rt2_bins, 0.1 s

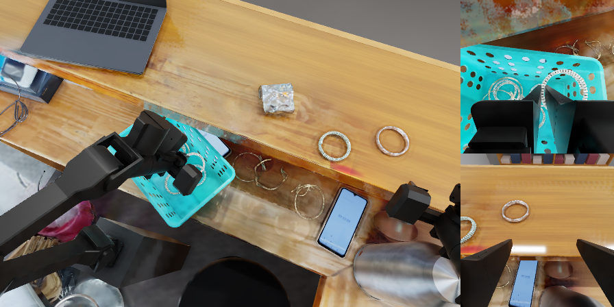R 351 -307 285, 77 1 -64, 2 -100 0, 86. L 281 193 146, 50 -26 -82, -36 -93 8, 3. Camera 115 3 779, 32 13 -94, 38 -93 0

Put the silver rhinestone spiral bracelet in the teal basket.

0 128 128 128 128 128 128 0 132 127 112 132 131 120 255
